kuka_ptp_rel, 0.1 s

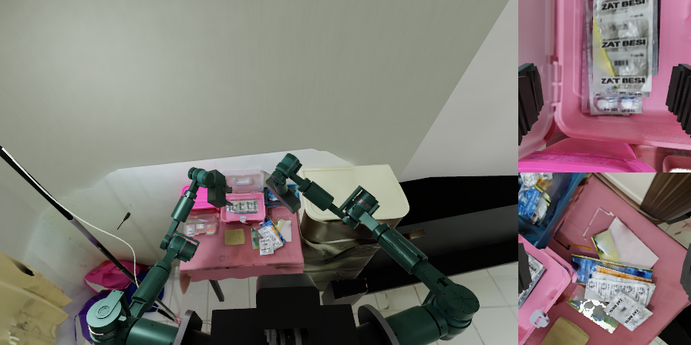R joints -12 99 49 -48 24 112 101, 510 -74 228, 27 -16 -95, -78 -62 -11, 80. L joints 19 90 -72 -43 -32 90 60, 631 185 114, 21 -38 -90, -98 -3 -22, 68. Camera -126 46 1221, 63 -1 -77, -4 -100 -2

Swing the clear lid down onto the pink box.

L: PTP_REL {A1 -0.04, A2 -0.02, A3 0.85, A4 -3.35, A5 1.48, A6 1.18, A7 -1.30}
L: GRIP(61.7)
